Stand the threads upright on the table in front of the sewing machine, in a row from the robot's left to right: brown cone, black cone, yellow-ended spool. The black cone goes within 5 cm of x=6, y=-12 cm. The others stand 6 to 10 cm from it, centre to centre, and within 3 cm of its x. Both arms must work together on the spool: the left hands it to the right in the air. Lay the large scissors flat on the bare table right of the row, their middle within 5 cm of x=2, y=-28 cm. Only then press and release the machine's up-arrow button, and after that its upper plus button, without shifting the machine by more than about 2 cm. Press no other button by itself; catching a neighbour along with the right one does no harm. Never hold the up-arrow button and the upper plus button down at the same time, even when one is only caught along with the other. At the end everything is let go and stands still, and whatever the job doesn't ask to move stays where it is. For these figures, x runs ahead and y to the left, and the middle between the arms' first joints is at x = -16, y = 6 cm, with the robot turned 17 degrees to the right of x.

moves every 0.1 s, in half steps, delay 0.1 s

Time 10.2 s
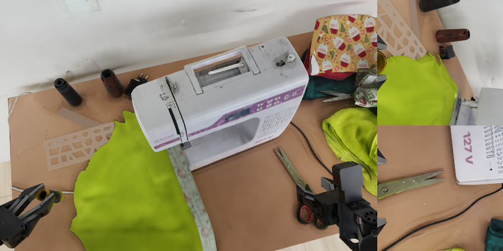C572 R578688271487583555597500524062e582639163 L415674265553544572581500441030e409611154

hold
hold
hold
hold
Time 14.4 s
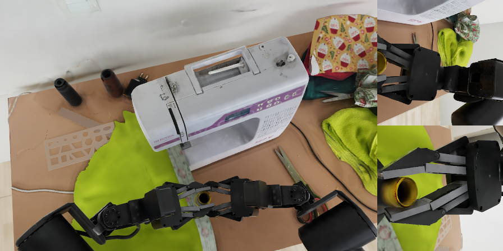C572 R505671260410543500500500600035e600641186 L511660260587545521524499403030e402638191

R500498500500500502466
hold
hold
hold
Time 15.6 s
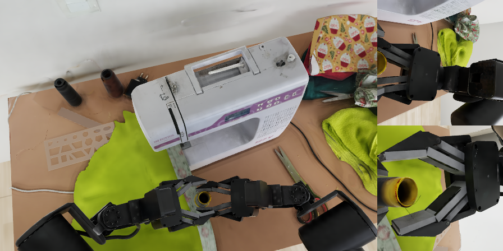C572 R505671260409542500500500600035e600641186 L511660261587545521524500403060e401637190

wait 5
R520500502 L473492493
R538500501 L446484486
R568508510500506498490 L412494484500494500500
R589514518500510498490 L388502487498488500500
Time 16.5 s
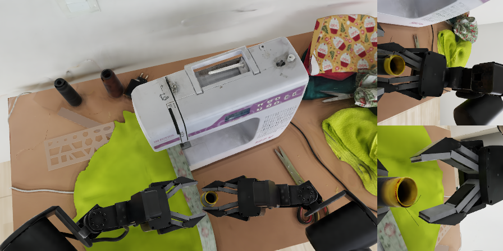C572 R512671261409541501501500600035e603639184 L502657259588542523525501403060e397629183

R602524530500516498490 L372524489497480504500
R607528538500520498490 L365532496497474504500
R608534543498524498490 L365538500494472503500
R606536548498526498490 L364536508497470504500
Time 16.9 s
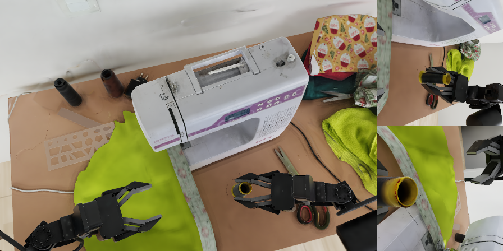C572 R534676268410542513514500599035e606635181 L476661259583543536540500408060e396613166

R596542545500524500490 L371532530498468502500
R586550542500522500490 L375530547498468502500e533512476
R562564531498516500490 L388524570500466502500e524536497
R543570525500512500490 L398520587500464500500
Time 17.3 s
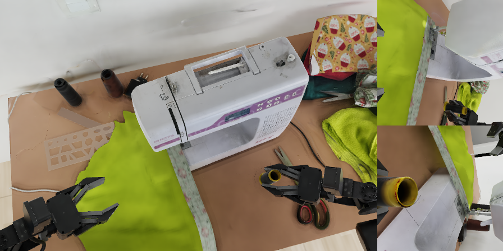C572 R551686276413542526529500596035e605636181 L451667268572544553560499420060e401612160

R518562512 L411516599500464500505
R503550506 L418514606502464502505
R498528504 L427510611502468502506
R498512504 L429512611502468500500
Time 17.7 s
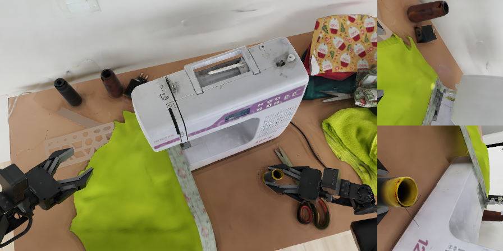C572 R554697277414543528531500595035e602639183 L433671289555545570579499438065e402623168

R498502504 L431510613502466500500e510568567
L431512611502466500500e515568573
L433508613504468500500
L434510609502468498500
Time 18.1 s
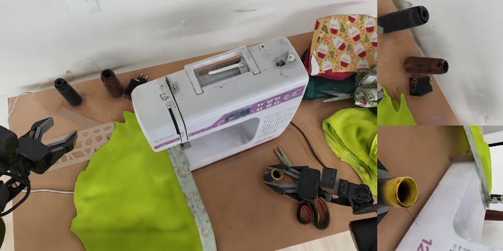C572 R554697278414543528531500595035e602640184 L417674311536545582592500460067e403634181

L452506584500476498505
L467502560500484500505
L483502530500492500500
L497500510
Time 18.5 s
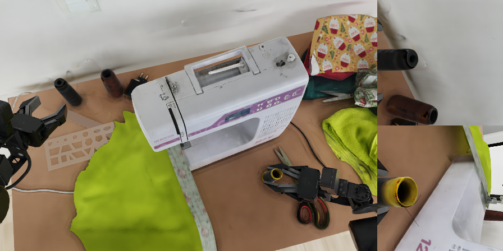C572 R554697278414542528531500595035e602640184 L410675324525544586596500472072e404640192

hold
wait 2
R500500500500500500526 L506514517
R500500498500500500526 L512524537
R500500498500500500522 L518526550
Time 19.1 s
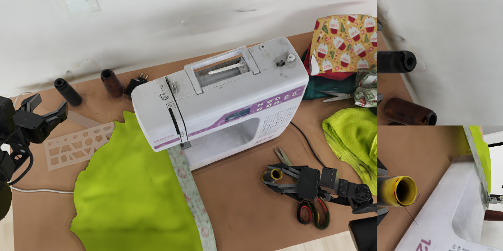C572 R553697278414542528531500595054e602640184 L411677328525545586596499473072e404641197

R500500500500500500506 L517524556
R521492493 L516516550
R543484485 L513508543
R561456485500510498500 L507502523502500500460
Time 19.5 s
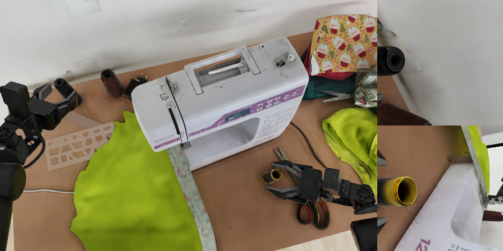C572 R556696277414542528531500595060e603638183 L413681337525545586596499472072e406644204

R563432486498518496500 L503498508502500500460
R549408492497528492500 L500502500500500500460
R536394500495534491500 L500502500500500500460
R526390497497534492500 L500502500500500500468
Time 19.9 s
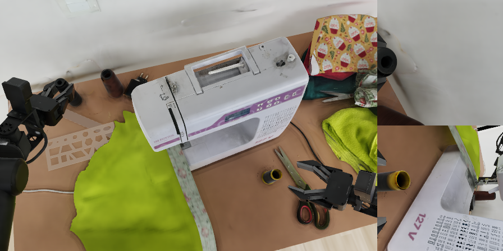C572 R567678276422546543549501587060e606628170 L414681339525544586596499472034e406644207

R526394499497534492500 L502502500500500500468
R520422498497526494500 L500480496500500500468
R514444500499516494500 L499458494
R508472499500508498500 L495446489
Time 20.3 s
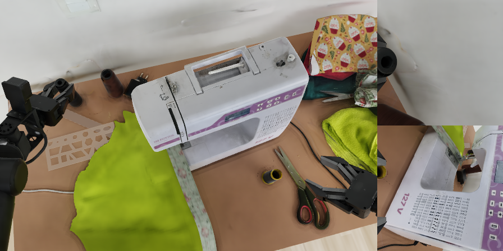C572 R571661276434550556565500576060e605621161 L414678338525545586596499472034e405644206

R502490500 L492450483
L494474487
L496490497
hold
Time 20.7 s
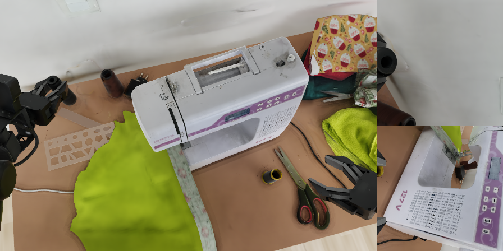C572 R572660276434550557565500576060e604621159 L413672336525544586596499472034e403642203

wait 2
L513492474500508500490
L526488449500516500490
L542484416500526502490
L554480393500532502490
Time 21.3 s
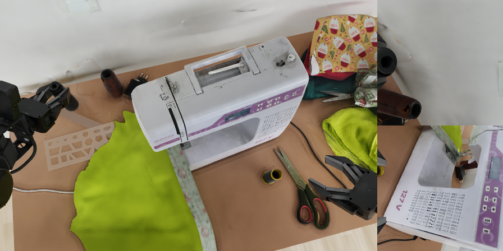C572 R572660276435550557565500576060e604621159 L419670326535544583592500462034e402638195

L558482382498534500490
L558482380498534500490
L558480380500534502490e508456414
L556482380500534502490e514456418
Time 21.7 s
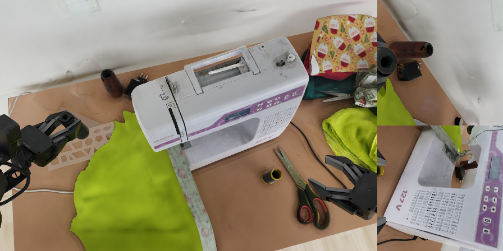C572 R572660276435550557565500576060e604621159 L432665302555544571579500439034e400629178

L556480380498534500490
L556480380498534500490
L565482385498534500490
L572484391498534500490
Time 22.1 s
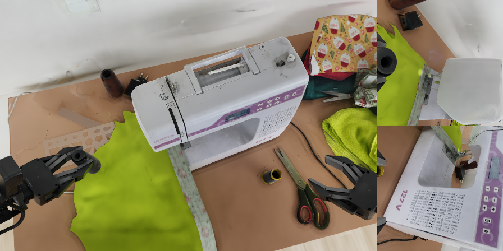C572 R572660276435550557565500576060e604621159 L445661278571544554561500421034e402619165

L589482405500534500490e515464460
L601484417500532500490e511476475
L620482443500528498490
L628486462498526498490
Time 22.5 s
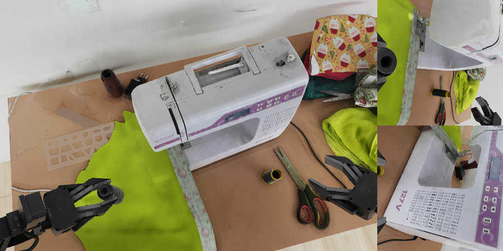C572 R572660276435550557565500576060e604621159 L465658261581545537542500409033e402615161

L635486486500524498490
L637488502502520498490
L638486510503518496490
L639486514502516496490
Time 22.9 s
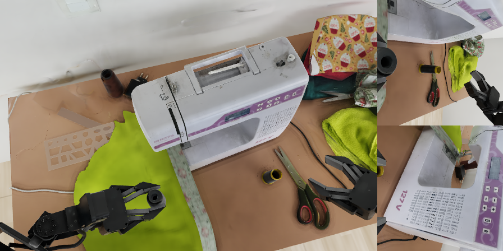C572 R572660276435550557565500576060e604621159 L491657261585545526529499404033e400626176

L637488520502512498490
L638486526504510498490
L639490530503506496490
L637494534503504496490e614578593
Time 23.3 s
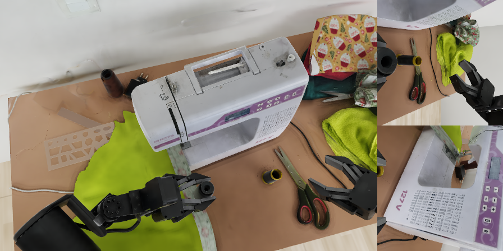C572 R572660276435550557565500576060e604621159 L518657266586546522525499403033e410644198

L622520530
L610544525
L564580512
L527600503
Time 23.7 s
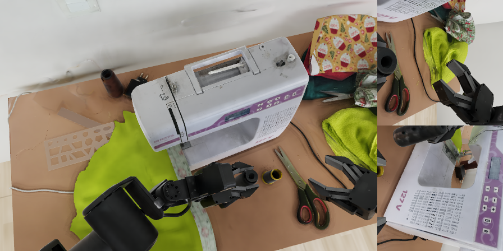C572 R572660276435550557565500576060e604621159 L539665272588543521523500403033e425653209

L502598500
L498576496
L500540498
L500520498
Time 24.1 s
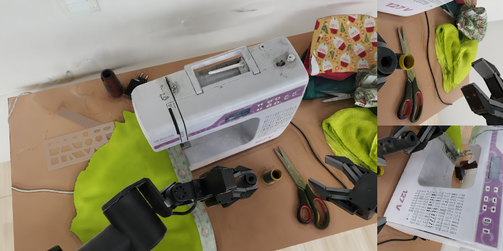C572 R572660276435550557565500576060e604621159 L539681272587544521524499403033e425653207

L500504498
L500504498
hold
hold
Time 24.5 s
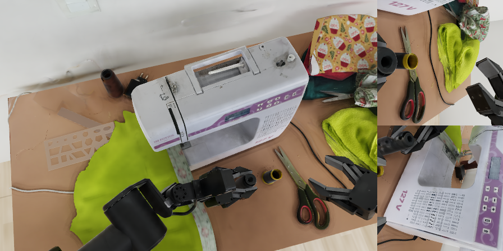C572 R572660276435550557565500576060e604621159 L540681272588544521524500403033e425653207

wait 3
L500502500500500502536
L500502500500500502536
L500500500500500500530
L500496502500500500511
L475490495
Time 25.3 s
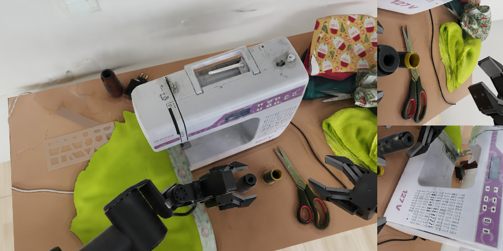C572 R572660276435550557565500576060e604621159 L539682271587545521523499403068e423653206

L450480490
L419472479
L402464473
L390462469
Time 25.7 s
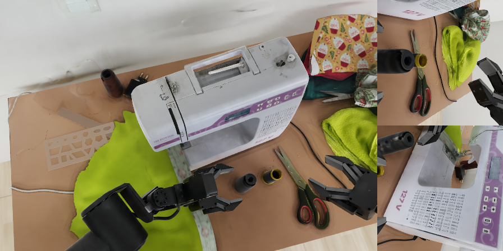C572 R572660276435550557565500576060e604621159 L525676268587545521523499403068e412646201

L385458467
L382464470500496500500
L380470474500492500500e425398426
L375484479500486502500e444390416
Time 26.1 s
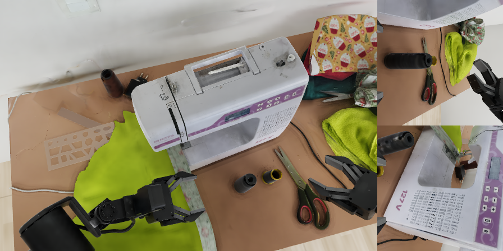C572 R572660276435550557565500576060e604621159 L501668262587543523526500403068e395629189

L371490481498482502500
L369500485497478504500
L368506490498474504500
L371508513498468502500
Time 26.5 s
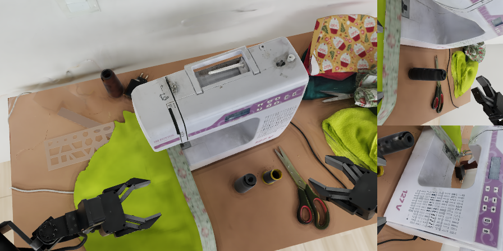C572 R572660276435550557565500576060e604621159 L475665260583543536540501408068e390611173

L373512535496464502500
L395510569498462502500e533518472
L417512595500460502500e528548497
L446508617502460500500
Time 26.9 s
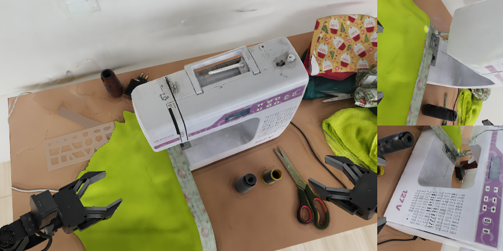C572 R572660276435550557565500576060e604621159 L453668273569545557564499423068e395611167

L462510623502464500500
L479508625502468500506
L483508627502466500506
L487506628504466500506e532590579
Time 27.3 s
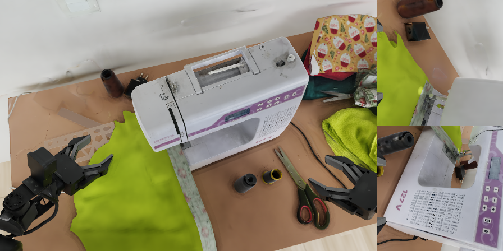C572 R572660276435550557565500576060e604621159 L446672298550545573583500444073e398626178

L487508628502468500500e544590583
L487506626502468498500
L487502624504468498500
L491502596504476498500
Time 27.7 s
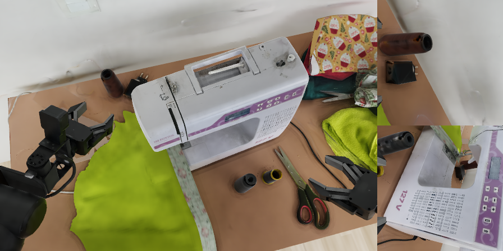C572 R572660276435550557565500576060e604621159 L441675324530545584594500466076e405640193

L496500569502486498500
L498500534500494500500
L503496512
hold
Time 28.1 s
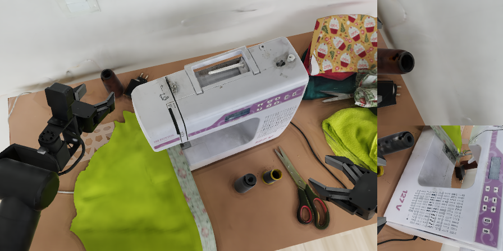C572 R572660276435550557565500576060e604621159 L441675332525544586596500472076e409646203

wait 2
L506512519
L512524537
L516526550
L519524556
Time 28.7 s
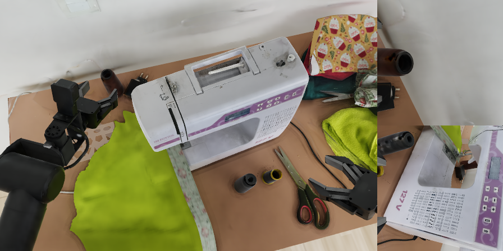C572 R572660276435550557565500576060e604621159 L442679338525545586596500472076e411647208

L516514552
L515508543
L509502523500500498460
L505498507500500498460
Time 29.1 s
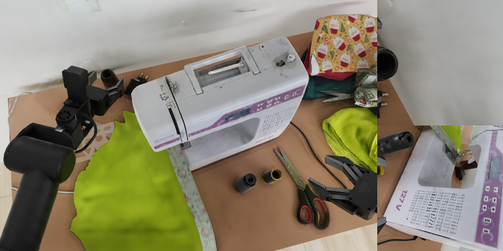C572 R572660276435550557565500576060e604621159 L444681347525544586596500472064e414649216

L502500500500500500460
L502500500500500500460
L502500500500500500464
L502500500500500500464
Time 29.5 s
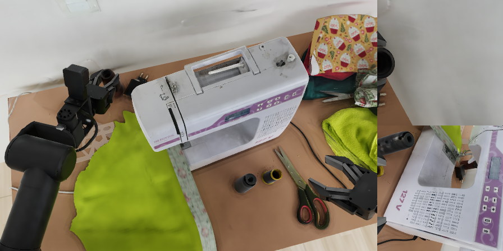C572 R572660276435550557565500576060e604621159 L445681347525545586596500472038e414649216

L502478496500500500464
L499456494
L493446491
L490452483
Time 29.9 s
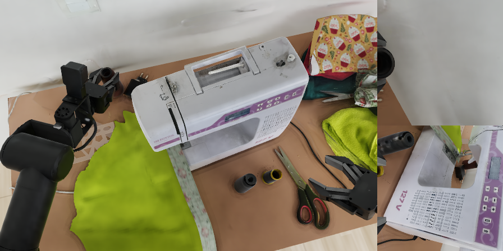C572 R572660276435550557565500576060e604621159 L445675345525545586596499472038e413648216

L495476489
L496490497
hold
hold
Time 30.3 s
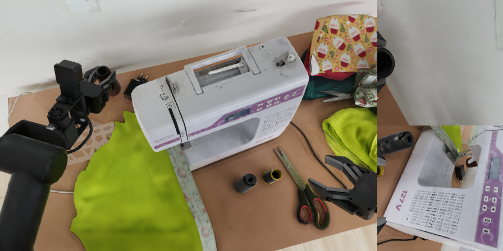C572 R572660276435550557565500576060e604621159 L444672344525545586596500472038e412648214

hold
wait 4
L493484479
L487468455
L481454422500504500490
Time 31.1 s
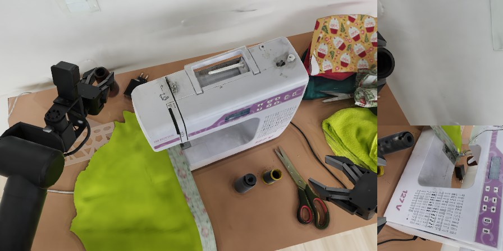C572 R572660276435550557565500576060e604621159 L443668339525544586596499472038e410646209

L479446396500508500490
L490456380500518502490
L501468373500526502490
L512486368498536502490e478432380
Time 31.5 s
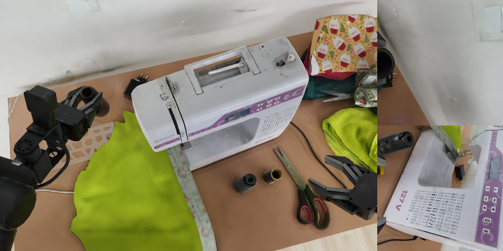C572 R572660276435550557565500576060e604621159 L442658316536543582592499460038e403637190

L518498367498542502490e486426387
L520506367498542500490
L522508366496542500490
L528508368496544502490
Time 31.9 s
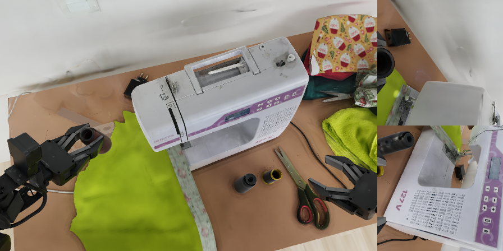C572 R572660276435550557565500576060e604621159 L448657289561543566573500432038e400623170

L535504371498544502490
L557504384496542500490
L576502396496542500490e503464475
L604498427498538500490e491494505
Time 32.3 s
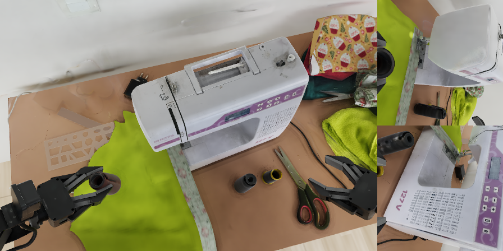C572 R572660276435550557565500576060e604621159 L460657265579545542547500412038e399612162

L620496455500530498490
L633492482502526498490
L635492498500520498490
L636488508502518498490
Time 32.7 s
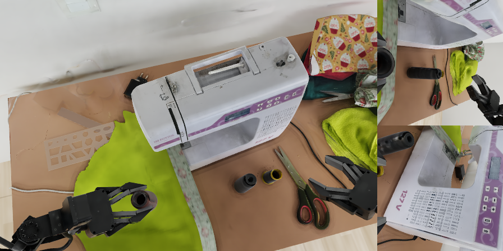C572 R572660276435550557565500576060e604621159 L485657260585546528532499405038e396619173

L637486514502516498490
L636486522502512498490
L637484530503508496490
L612516529503506496490
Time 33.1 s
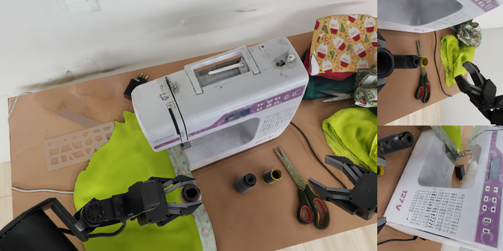C572 R572660276435550557565500576060e604621159 L511656265586546522525499403038e400637194

L587552524502504498490
L544590511
L516604500
L500598496
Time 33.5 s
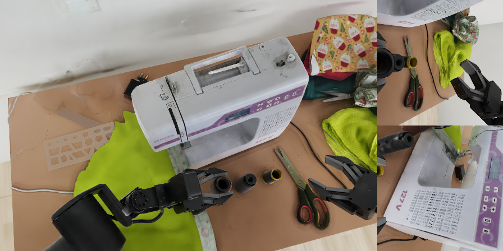C572 R572660276435550557565500576060e604621159 L522671268587543522524500403038e409646202

L499578494
L500542498
L500520498
L502504498
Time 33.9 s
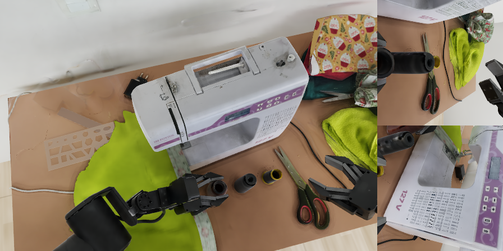C572 R572660276435550557565500576060e604621159 L522681268587545521524499403038e410646201

L502502498
hold
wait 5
R477482513500504500489 L502500500500500500538
R455464526500508500489 L502500500500500500538
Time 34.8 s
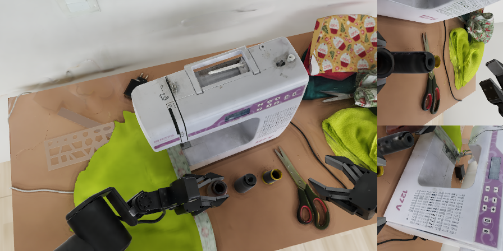C572 R571659277436551558567500574056e604622161 L522681268587545521524499403042e410646201

R422438540502510500473 L500502500500500500532
R405422552502514500478 L498502500500500500512
R396412555504512500467 L477490495
R396410557506510499477 L454478489
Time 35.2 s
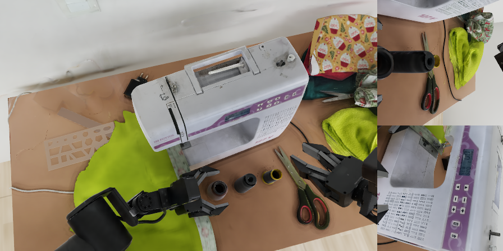C572 R554647286443552564575502566023e603631173 L521681267587544521524499403074e407643199

R417424546506506501478 L427462481
R438436538508504501488 L410454472
R470464522506504499500e490522572 L403452467
R487478510e521490522 L403454463
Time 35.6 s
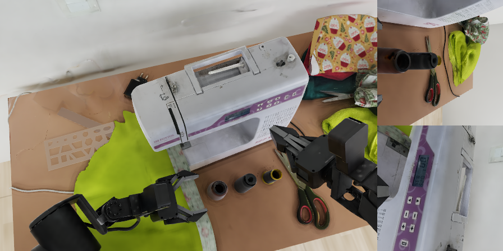C572 R540636292446550567578501563000e599644194 L504671262587544521524499403074e395631194

R507498505 L424466471
R502500504 L445478478
L473488489
Re516488496 L492498497
